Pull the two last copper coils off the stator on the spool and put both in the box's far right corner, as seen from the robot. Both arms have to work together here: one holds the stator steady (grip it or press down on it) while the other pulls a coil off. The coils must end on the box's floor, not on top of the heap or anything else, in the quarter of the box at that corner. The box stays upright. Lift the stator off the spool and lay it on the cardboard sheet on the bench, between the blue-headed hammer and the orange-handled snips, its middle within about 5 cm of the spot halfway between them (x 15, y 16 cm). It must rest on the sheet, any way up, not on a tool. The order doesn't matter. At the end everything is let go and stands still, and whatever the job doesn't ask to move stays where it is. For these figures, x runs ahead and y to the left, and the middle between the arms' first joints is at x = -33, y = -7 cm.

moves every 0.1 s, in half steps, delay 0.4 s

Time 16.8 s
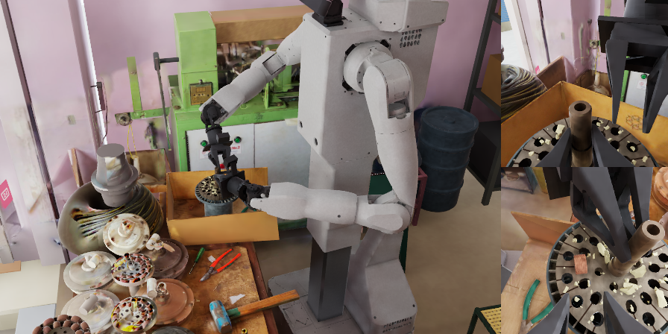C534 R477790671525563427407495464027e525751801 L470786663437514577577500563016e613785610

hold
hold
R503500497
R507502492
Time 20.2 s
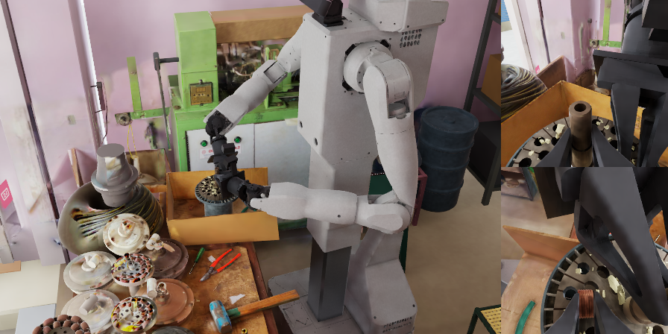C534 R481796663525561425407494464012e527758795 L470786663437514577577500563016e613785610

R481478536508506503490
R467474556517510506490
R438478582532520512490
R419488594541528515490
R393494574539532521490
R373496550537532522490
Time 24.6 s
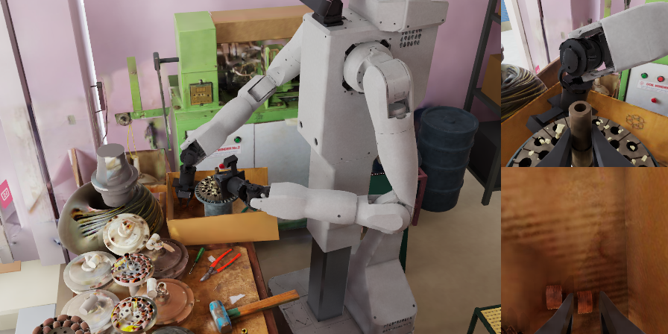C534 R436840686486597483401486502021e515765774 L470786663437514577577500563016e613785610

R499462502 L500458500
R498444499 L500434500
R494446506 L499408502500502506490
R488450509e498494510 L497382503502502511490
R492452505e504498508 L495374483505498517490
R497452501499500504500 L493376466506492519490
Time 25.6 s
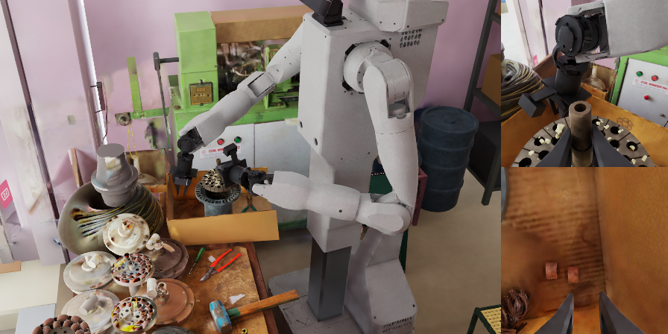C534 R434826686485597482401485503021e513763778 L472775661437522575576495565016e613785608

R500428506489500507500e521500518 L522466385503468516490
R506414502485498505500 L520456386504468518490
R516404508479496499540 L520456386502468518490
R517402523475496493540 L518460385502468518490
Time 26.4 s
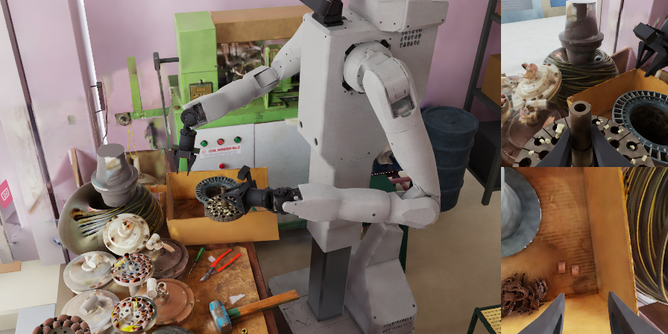C534 R437799686484592464401485504045e518760785 L479775615411522540540498591016e633781611

R517502506493496491500 L504552436501480515490
R504500506 L500568458501488515490
R499498504 L493572483499496515490
L489568496499498515490
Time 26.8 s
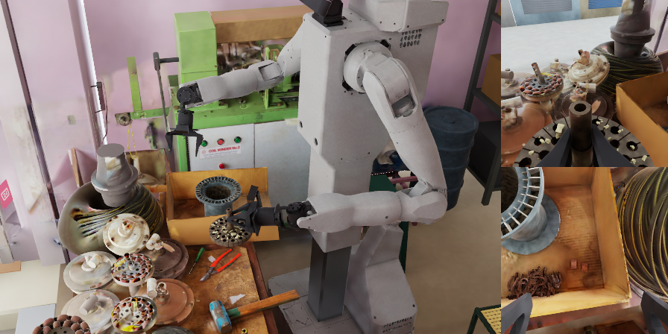C534 R439787694496586449400496502089e522758792 L483781592404520518519499598016e638780615

L485552501498500516490
L479536499498500518490
L476510496495500519490
L473492492495498519490
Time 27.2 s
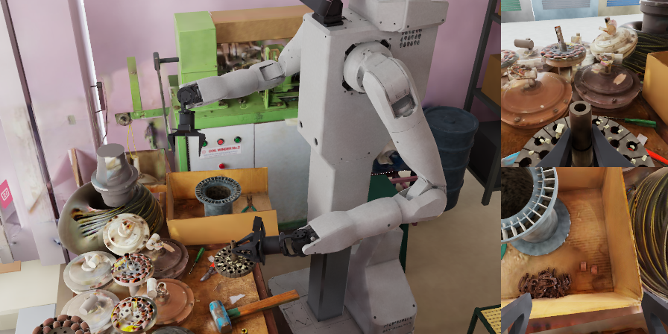C534 R441788694500585447400500500089e523758792 L486805584403521510510498599016e639780619

L473478492497498520490
L472472494497500520490
Re503508491 L474470497496500518490
Re505510491 L474476497496500516490
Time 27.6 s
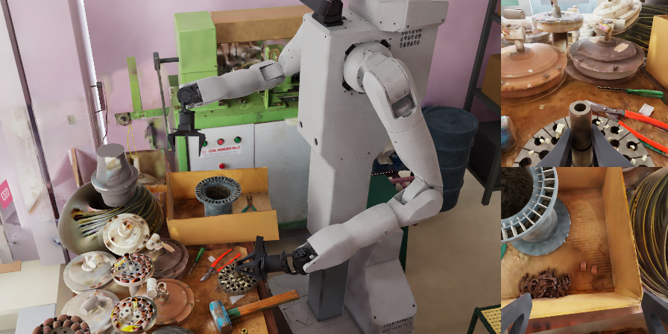C534 R441788694500585447400500500089e523758792 L488823585403522511511497599016e636781621

L478482496497500514490
R503500497 L482488498498498512490
L485488499499498508490
L487490500500498506490
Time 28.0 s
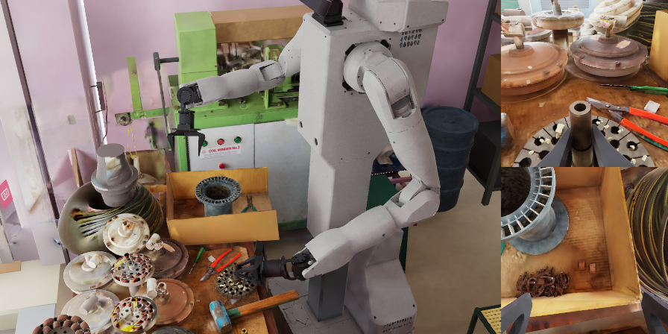C534 R441788695498585447400499501089e523758792 L486826584402518511511499599016e634782621

L489488500
L489488500
L491490501
L491488501
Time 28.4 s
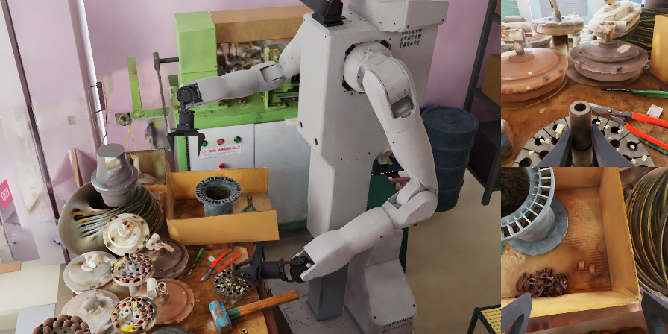C534 R441788694498585447400499501089e524759792 L485826584402515512512500599016e632782621

L491488501
L491488501
L491488501
L491488501
L491490501
L494490500
L496490501
L496492501
L496492501
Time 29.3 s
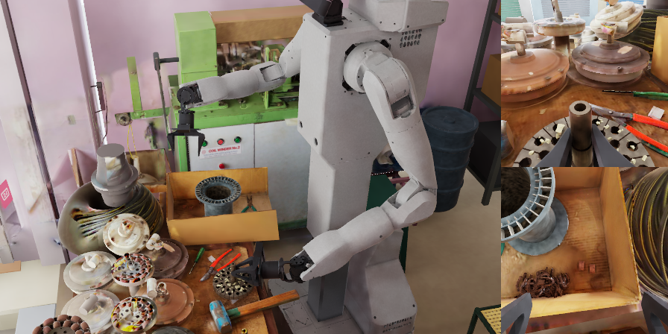C534 R441788694499585447400499501089e524759791 L485826584402514510510499599016e632782621

L496490499499500504521
L496490499499500504520
L496492501499500502517
L502506501
L506512500
L508514501
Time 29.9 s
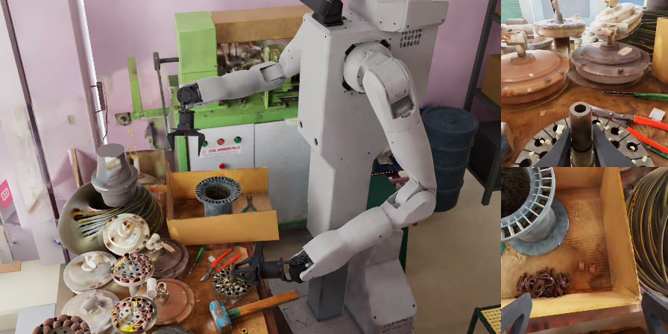C534 R441788694499585447400499501089e524759791 L484825584401513510510500599025e632783621

L508514503
L515510501501500498540
L520504499501500498540
L538492495499500497540
L560486494499500496521
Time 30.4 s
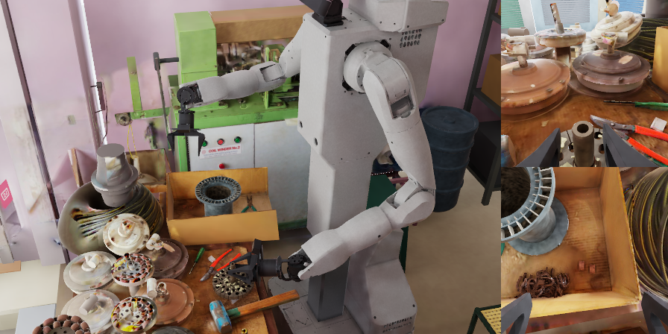C534 R441788694499585447400499501089e524759791 L483823584401511510511501599035e631783621

L577476494500502489509
L584468492497502484500
L572458488495502483500
L559456489495502483500
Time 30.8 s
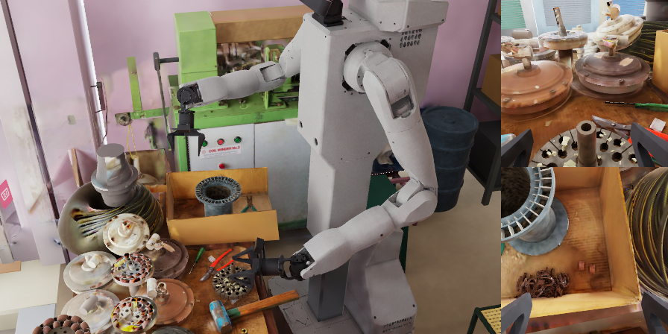C534 R441788694499585447400499501089e524759791 L486820583401510509510500600084e634782622

L542468496497502486500
L529476498497502490500
L518490498498502493500
L511498498
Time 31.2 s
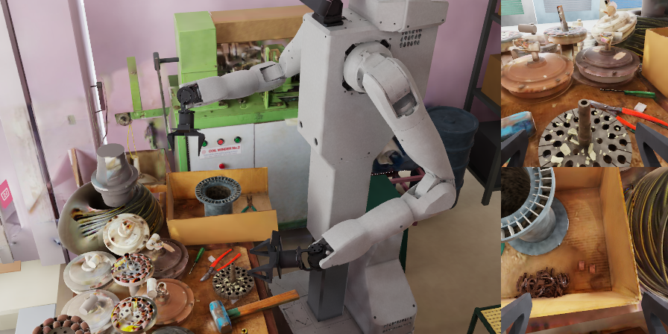C534 R441788694499585447400499501089e524759791 L500813582402520509509499600089e648776622

L507502498
L503502497
L503502497
L503502497
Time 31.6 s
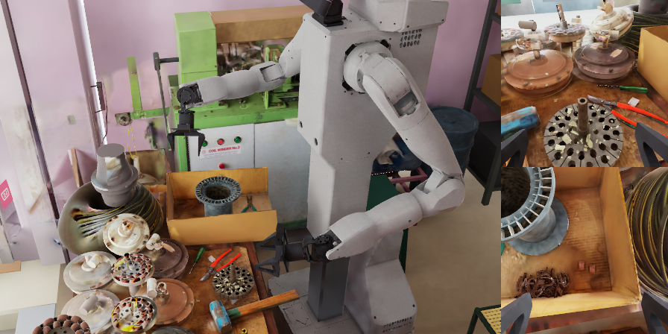C534 R441788694499585447400499501089e524759791 L504808582404525510510499600089e653773621

L503502497
L503502499
hold
hold
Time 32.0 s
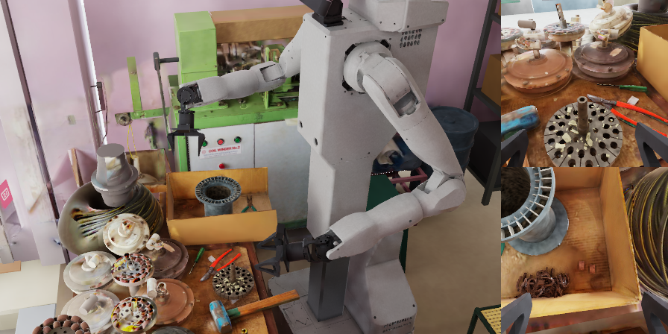C534 R441788694499585447400499501089e524759791 L504808582404525510510500599089e654773621

hold
hold
hold
hold
hold
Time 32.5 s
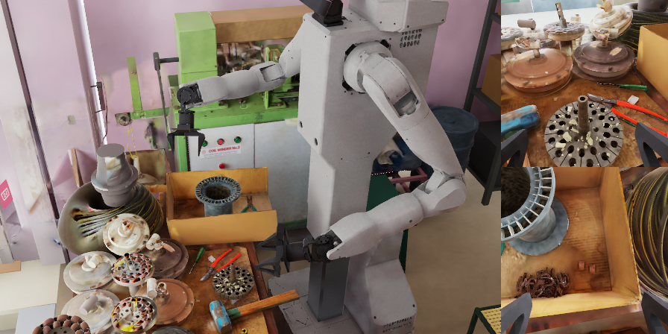C534 R441788694499585447400499501089e524759791 L504808582404526510511500599089e654773620

hold
hold
hold
hold
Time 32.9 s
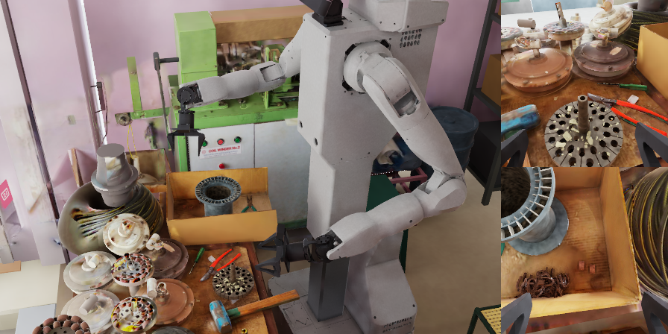C534 R441788694499585447400499501089e524759791 L504808582404526510511500599089e654773620

hold
hold
hold
hold
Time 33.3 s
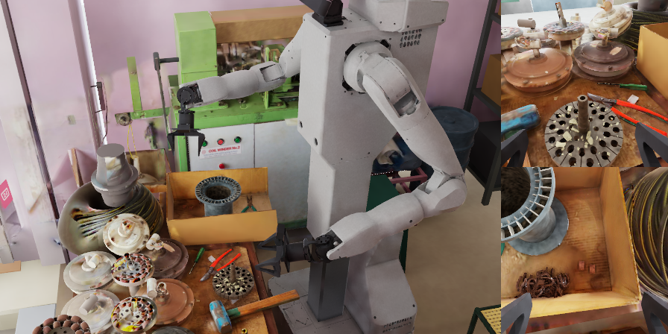C534 R441788694499585447400499501089e524759791 L504808582404526510511500599089e654773620

done
